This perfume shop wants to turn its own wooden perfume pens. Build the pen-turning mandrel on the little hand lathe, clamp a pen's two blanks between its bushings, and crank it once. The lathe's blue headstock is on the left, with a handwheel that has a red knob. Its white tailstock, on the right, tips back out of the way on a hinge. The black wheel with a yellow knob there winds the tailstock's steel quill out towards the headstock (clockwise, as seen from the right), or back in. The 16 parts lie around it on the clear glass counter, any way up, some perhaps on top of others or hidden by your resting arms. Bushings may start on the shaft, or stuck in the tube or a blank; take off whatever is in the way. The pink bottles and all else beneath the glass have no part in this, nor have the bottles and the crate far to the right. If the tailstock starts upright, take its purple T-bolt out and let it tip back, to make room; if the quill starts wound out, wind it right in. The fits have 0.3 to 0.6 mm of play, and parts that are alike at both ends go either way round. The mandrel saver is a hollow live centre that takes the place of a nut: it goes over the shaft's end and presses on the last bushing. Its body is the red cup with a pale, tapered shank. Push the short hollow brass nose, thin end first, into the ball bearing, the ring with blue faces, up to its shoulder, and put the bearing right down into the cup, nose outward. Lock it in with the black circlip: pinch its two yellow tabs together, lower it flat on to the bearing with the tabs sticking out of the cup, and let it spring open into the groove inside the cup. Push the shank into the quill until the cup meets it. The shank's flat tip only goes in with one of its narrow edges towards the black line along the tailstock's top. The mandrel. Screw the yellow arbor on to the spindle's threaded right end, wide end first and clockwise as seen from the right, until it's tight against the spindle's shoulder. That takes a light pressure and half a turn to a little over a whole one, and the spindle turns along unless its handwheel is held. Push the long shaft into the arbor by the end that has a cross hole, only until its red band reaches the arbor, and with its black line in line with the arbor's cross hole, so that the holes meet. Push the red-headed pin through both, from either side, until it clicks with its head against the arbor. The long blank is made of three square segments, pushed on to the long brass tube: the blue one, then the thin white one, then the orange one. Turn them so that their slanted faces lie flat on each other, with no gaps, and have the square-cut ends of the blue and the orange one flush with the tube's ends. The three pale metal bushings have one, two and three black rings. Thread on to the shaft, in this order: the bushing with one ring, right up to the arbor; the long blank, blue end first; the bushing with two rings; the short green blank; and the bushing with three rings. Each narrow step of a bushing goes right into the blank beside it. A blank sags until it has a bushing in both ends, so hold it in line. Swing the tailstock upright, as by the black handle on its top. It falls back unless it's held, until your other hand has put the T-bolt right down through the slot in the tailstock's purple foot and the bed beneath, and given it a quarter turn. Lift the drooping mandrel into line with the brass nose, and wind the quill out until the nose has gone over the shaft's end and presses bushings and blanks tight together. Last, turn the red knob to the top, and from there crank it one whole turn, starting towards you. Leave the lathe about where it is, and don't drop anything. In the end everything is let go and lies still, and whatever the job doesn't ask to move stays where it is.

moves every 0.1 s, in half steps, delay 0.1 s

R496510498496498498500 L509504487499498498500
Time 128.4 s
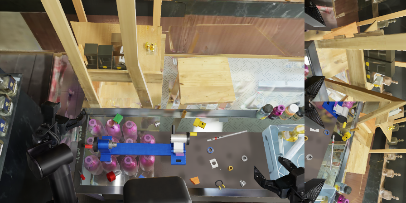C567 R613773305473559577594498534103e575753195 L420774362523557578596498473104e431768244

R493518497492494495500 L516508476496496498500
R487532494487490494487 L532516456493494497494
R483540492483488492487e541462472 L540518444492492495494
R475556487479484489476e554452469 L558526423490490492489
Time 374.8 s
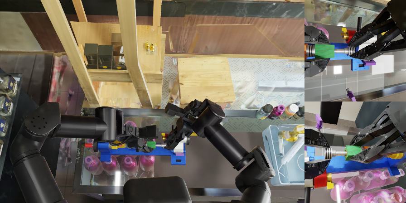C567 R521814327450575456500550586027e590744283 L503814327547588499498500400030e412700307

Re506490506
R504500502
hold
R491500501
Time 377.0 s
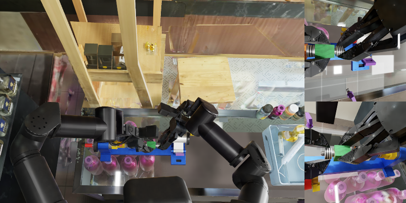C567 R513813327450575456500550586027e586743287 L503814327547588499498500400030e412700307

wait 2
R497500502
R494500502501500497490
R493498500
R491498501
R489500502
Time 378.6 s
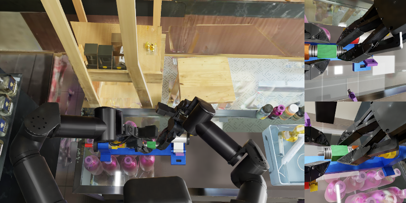C567 R511813328451576457501550586035e585742288 L501814327546589499498500400038e412700307

L509496499
L511496498
L511496498
L509496499
L510496496
L508496497
L508496497
L508496497
L508496497
L508496497
L508498497
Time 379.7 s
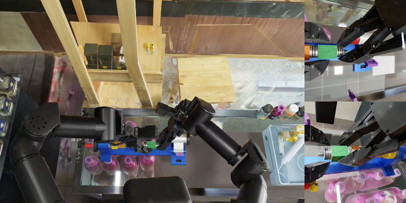C567 R511813328451576456501551586037e585742288 L501814328546589499498500400040e412700307

L506498498
hold
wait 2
R506490506 L494488499
R513478513 L487474499
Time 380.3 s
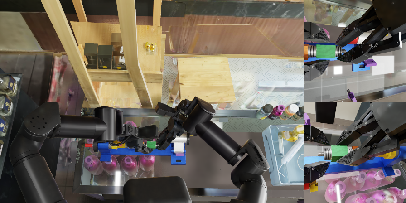C567 R512813327451576456501551586037e585742288 L502814327547588499498500400040e411699307

R521464522503498501500 L478462502
R523456526 L473456505
R518454517507494503500 L480462510499492498500
R511454507511492503500 L490468514495488496500
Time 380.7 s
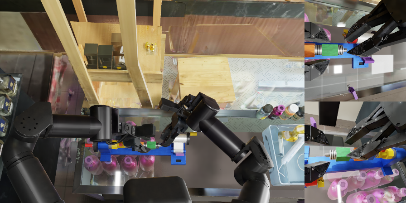C567 R516806330452576456500550587037e588739289 L499807327547588499499499400040e407695305

R507448493517484504494 L505476518490480492500
R505442485520480506494e546470495 L512480523485472488500
R504450483523478507493e545468493 L517484532480464484494
R507460481522478505495 L524482534477458482494
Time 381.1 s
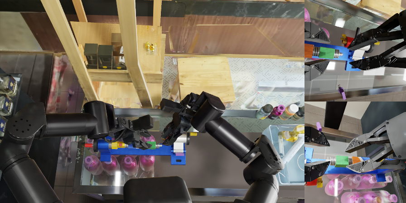C567 R517796329454579460489539591033e595735288 L501801330553585499514490402039e405695303

R504472476521474503495 L526486538474454481494
R504480476523472502500 L528492537471454480500
R504490472525468503500 L528500537467456478500
R506496468528464504500 L529504538465456477500
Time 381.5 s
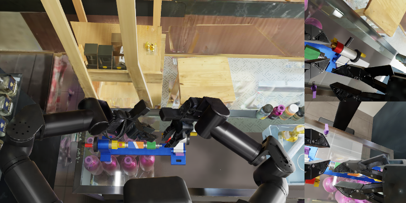C567 R518791324460585465470524592028e602731285 L507798337565576501541467415034e404701302

R507500458533456503500 L526508533467462481500
R507502451537450503500 L524508527470468483500
R506502446537446503500 L521512522473474484500
R508502445536444501500 L518518522477478486500
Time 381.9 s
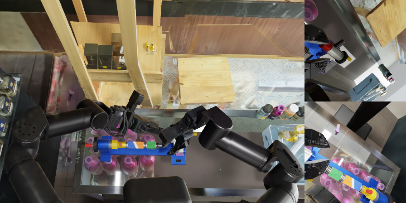C567 R520791317468592476441501581027e609728281 L513798343575566503553443438034e406708302

R509502447535444499500 L517532520478480488500
R507500448532444499500 L518540517475480487500
R506500449530442495500 L519554519473478487500
R506500449531442492500 L522562519470478486500
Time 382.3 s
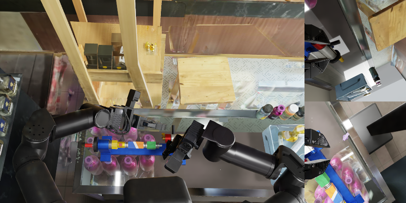C567 R521791308475596487417486554027e614725277 L516802347580560504555430455034e409714303

R507500451528444492500 L520562516472480485500
R508500452527446490500 L518558514475482487500
R506502461522454491500e498506497 L513546509481486493500
R503504463517460494500 L510534505485490495500
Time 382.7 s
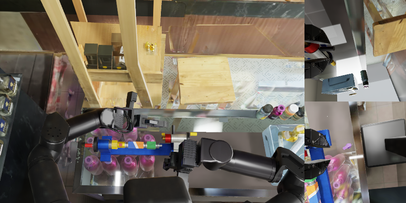C567 R523791298485599502402485509027e615723276 L521813352586551506551417479034e419724303

R499512468515466493500 L507516503492496495500
R501520468512468493500 L500508500
R500534469510470494500 L499504498
R500544474510474494500 L497504499
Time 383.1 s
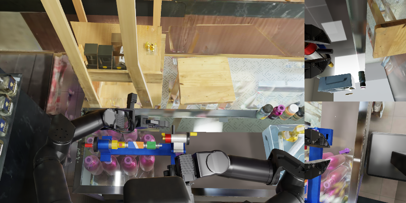C567 R524794293489599510402491484027e614725276 L522816352587549506550415484034e423727303

R499550472507474493500
R501554471506476491500
R501546478505482492500
R499536479502486496500
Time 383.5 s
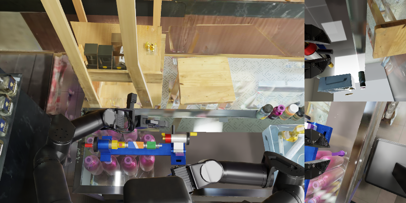C567 R525804289493598516405498468027e612729275 L522816353587549506550415484034e423727303

R498518489502492499500
R499506491
hold
hold
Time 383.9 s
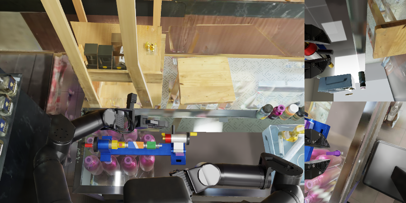C567 R525807288493598517407500463027e611731275 L522816352587549506550415484033e423728303

R498514501
R498526504500496500500
R497538507
R495542508500496500500
R496538505
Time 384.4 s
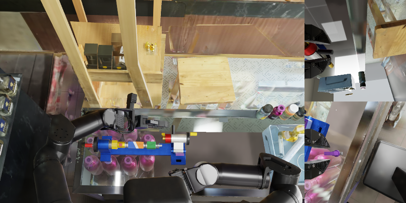C567 R524812289493598518408500462027e610732275 L522816352587549506550415484033e423728303

R498532501
R498528501
R498526501
R497514499
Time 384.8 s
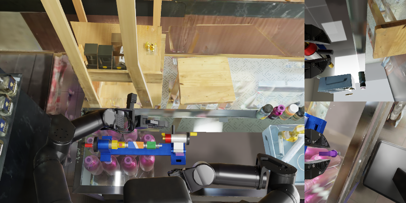C567 R524818290493598518408500461027e609734275 L522816352587549506550415484033e423728303

R499506498
R499502498498498501473
R499502498498498501473
R500500500499500498481
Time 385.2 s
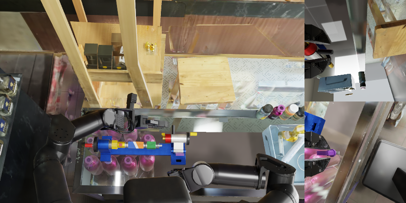C567 R523820290492598517408500460015e608734276 L522816352587549506550415484033e423728303

R501500502499500498491
R498500501500500500491
R498500501500500500491
hold
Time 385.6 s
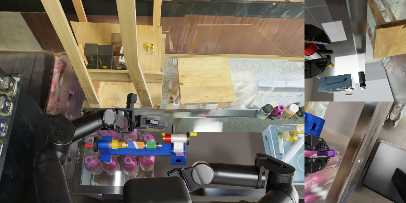C567 R524820290493598517408500460010e608734276 L522816352587549506550415484033e423728303

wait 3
L512504500
L521510499
L531514497
L535516499
L533516500
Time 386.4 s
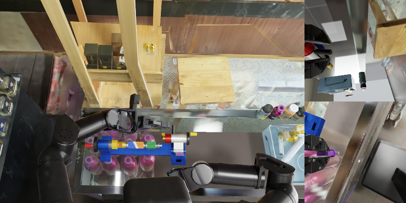C567 R524820290493598517408500460010e608734276 L526818352587550505550415484033e427729303

L529514501
L523510502
L520510502
L512506500
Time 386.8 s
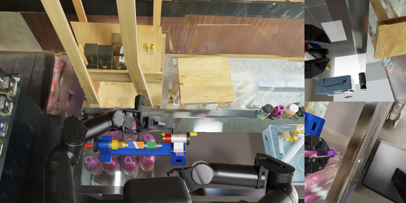C567 R524820290493598517408500460010e608734276 L531821352587550506550415484033e432732303

L505502497
L500500500498500501492
L500500500500500500492
L499500503501500502484
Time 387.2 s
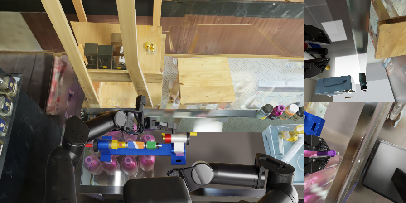C567 R524820290493598517408500460010e608734276 L532821352587550505550415485032e434732303

L499498503501500502484
L501498502500500500485
L499498503500500500488
L499500503500500500490
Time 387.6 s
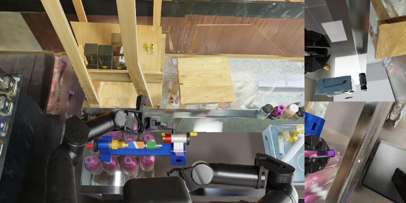C567 R524820290493598517408500460010e608734276 L532821352586550505550415484016e434732304

L499500503500500500494
L499500503500500500494
L499500503500500500494
hold
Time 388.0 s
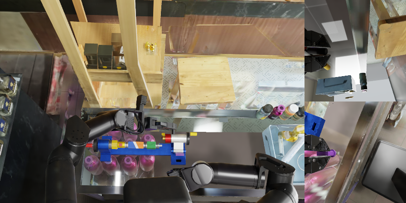C567 R524820290493598517408500460010e608734276 L532821352587550504550415484016e434732304

hold
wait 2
L498492501506502501490
L499486498513506501490
L497472492519512500490
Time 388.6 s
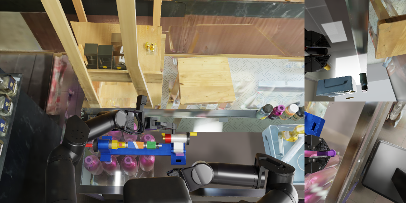C567 R524820290493598517408500460010e608734276 L532821352586550505550416481015e433731304

L498462489523516499490
L498452482531522500490
L498446475538526500490
L499442465543530501490
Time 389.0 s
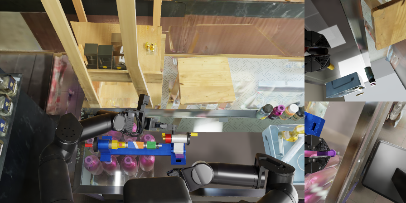C567 R524820290493598517408500460010e608734276 L532815349586550504547422459016e426727305

L501442457548534501490
R501486502 L501446450549536500490
R501472502 L501452445551534499490
R500462504 L501460445547532499490
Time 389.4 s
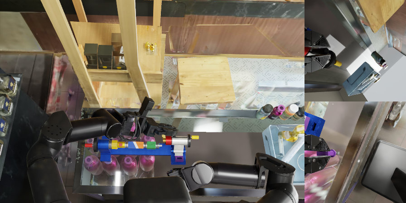C567 R524818290493598516408500460010e608734276 L531805342586551502535444425016e418720305

R500460504 L502468447541530498490
R503468508501490502491 L503478456534524498490
R506478513503484501491 L503484463528520499490
R511486521502476499491 L502488470521516499490
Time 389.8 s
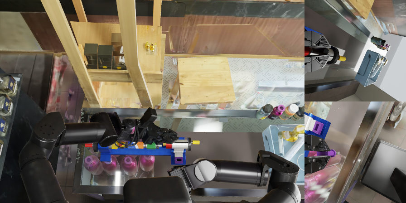C567 R524812291492598516410500457010e609731278 L531801333586550500519468407015e413717304

R512490526500468500491 L501488476516512499490
R518492540502458499491 L502492485508506497490
R522490546502450499491 L504492491
R524488553502444499491 L503494493
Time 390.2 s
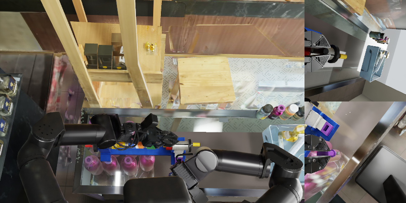C567 R526811294489599513422499438010e609726281 L531800330586551500513478403015e412716304

R525488555502440499491e487478527 L503494493
R526488557504440500491e488482522 L503494493
R521488553503442501491 L503494493
R521486544502446499491 L503494493
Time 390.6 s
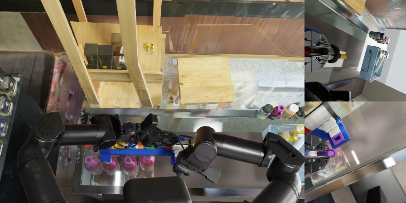C567 R532810305484598507459499409010e607720287 L531800330586551500513478403015e412716304

R517486539502450499491 L503494493
R517488527499458498491e509434518 L503494493
R519492519499466498491e508430516 L503494493
R519500519502476496491 L503494493
